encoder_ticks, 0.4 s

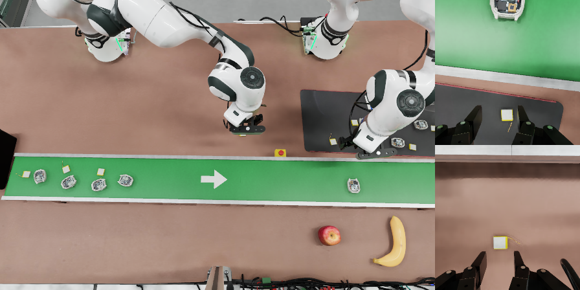R joints 49 55 10 -63 -9 118 59, 433 112 77, 0 0 -100, 1 -100 0, 40. L joints 5 12 -8 -130 5 141 -12, 533 511 110, -2 3 -100, 9 -100 -3, 50. Camera 859 22 1055, -33 -1 -94, 0 100 -2
2605,2679,2159,1334,1946,3394,2719,40,2100,2184,1959,573,2103,3648,1915,50

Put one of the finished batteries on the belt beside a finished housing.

2605,2679,2159,1334,1949,3394,2719,40,2100,2158,1952,464,2077,3743,1896,49
